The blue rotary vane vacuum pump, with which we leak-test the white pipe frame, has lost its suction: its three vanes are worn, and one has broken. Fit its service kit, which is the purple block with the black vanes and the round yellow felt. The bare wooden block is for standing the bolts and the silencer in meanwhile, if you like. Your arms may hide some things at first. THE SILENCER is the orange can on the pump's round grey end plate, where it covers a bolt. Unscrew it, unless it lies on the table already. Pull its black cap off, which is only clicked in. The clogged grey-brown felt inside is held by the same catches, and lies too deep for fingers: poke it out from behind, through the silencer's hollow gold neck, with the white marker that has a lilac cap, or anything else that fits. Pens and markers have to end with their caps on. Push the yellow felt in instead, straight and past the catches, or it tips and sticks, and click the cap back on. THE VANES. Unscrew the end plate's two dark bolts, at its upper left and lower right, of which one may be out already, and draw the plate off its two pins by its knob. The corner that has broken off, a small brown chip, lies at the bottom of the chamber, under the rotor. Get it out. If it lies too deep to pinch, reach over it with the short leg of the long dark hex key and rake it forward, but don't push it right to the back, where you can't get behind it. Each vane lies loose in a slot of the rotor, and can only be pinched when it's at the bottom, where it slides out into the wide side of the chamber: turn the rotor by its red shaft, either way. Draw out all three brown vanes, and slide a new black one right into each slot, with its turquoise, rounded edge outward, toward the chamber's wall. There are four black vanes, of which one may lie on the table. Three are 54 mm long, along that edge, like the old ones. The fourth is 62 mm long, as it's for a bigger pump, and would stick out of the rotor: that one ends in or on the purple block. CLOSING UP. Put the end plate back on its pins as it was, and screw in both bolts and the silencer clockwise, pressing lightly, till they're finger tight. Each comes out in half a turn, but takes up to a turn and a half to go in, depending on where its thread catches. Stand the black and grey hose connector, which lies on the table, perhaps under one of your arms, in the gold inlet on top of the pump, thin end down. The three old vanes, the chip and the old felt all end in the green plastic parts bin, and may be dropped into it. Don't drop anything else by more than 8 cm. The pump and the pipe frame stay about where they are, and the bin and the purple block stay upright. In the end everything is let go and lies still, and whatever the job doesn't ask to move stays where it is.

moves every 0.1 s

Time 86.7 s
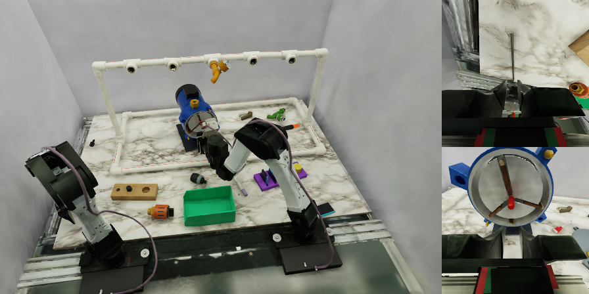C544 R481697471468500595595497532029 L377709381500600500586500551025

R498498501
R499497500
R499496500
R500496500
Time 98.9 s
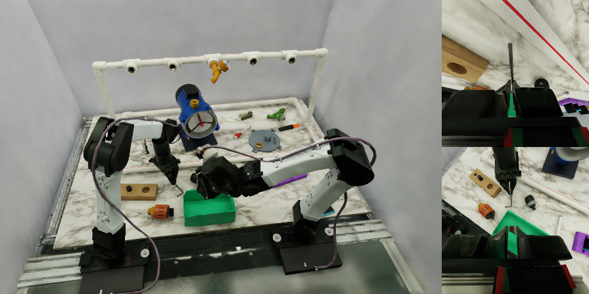C544 R482687397441552562576508565015 L452715425499600500574501567005

R522527498501502488490 L505510502
R522527498501502489490 L504509501
R521527498501502488490 L504509500
R519523498501502490490 L504509500
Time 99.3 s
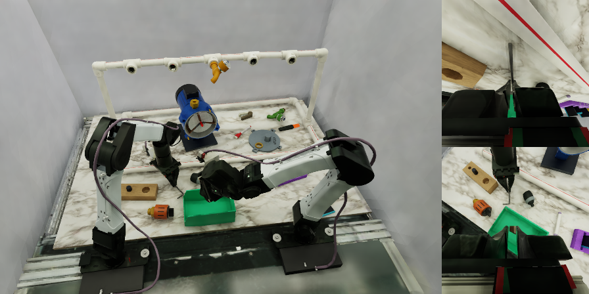C544 R485691396444555562576504565015 L452718425499600501574500568005

R513514500501502493490 L504506501
R507505501501501497490 L504503501
R503501501 L504501500
L504500500
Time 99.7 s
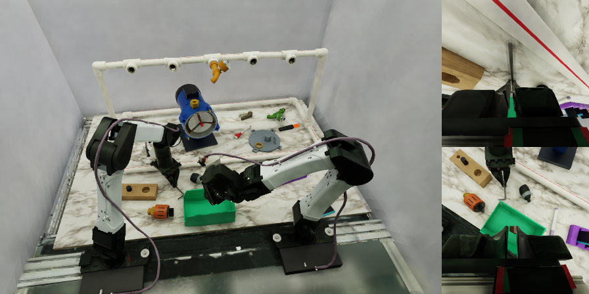C544 R488694396448557563577500564015 L452720425499600501574500568005

L503500499
R499498500 L503500499
R498498500 L502500499
R499498500
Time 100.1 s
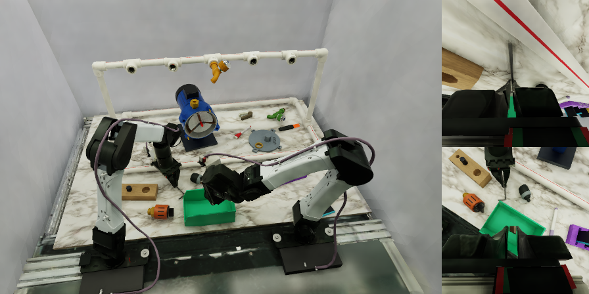C544 R488694396448557564577499564015 L453720425500600501574499568005

R499498500
R499498500
R498498500
R499498500
R499498500
R499498500
R498498500
R499499500
R499499499
R498498499
R498498499
R498498500
R499498500
R499499500
hold
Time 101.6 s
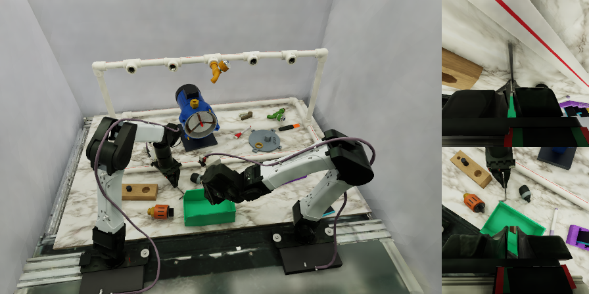C544 R488693396448557564577500564015 L453720425500600501574499568005

hold
hold
hold
R500509500
R500517500
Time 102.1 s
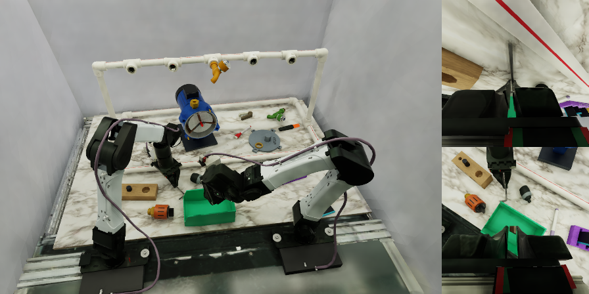C544 R487693396447556563577500564015 L453720425500600501574499568005

R500523500 L500501500
R499526500 L500503500
R498522500 L500503500
R497517500 L500503500
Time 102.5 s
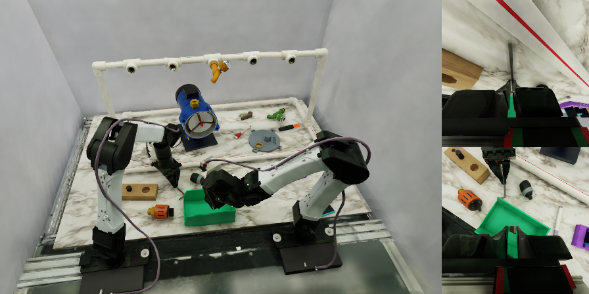C544 R488699396447557563577500564015 L453720425500600500574500568005

R497511500 L500502500500500500520
R498508500 L500501501501500500520
R500507500 L500501501501500500518
R501507500
